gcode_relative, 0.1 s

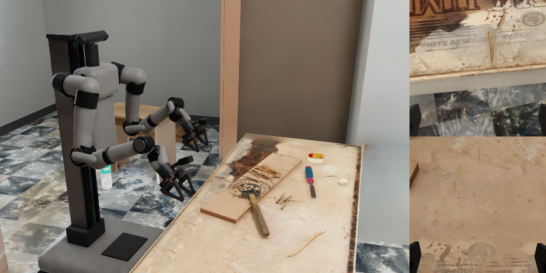R 597 -286 130, 76 -13 -63, 0 -98 20, 89. L 468 174 130, 61 -4 -79, -8 -100 0, 89. Base. Camera 1145 -1490 835, -35 87 -34, 93 37 0

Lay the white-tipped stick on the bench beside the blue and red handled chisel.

M100 (base) 4.6 -1.6 0.0
